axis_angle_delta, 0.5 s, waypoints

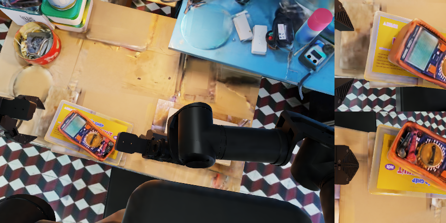R 185 137 78, 2 42 -91, 100 -5 0, 0. L 198 464 121, -1 -15 -99, -100 3 1, 86. Camera 153 40 921, 18 3 -98, 16 -99 0

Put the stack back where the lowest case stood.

right position: -0.2 0.9 -2.3; rotation: 0.53 0.68 0.51 0.1
left position: 0.0 -0.6 -3.0; rotation: 0.76 0.14 -0.64 0.6; gripper: 7.9
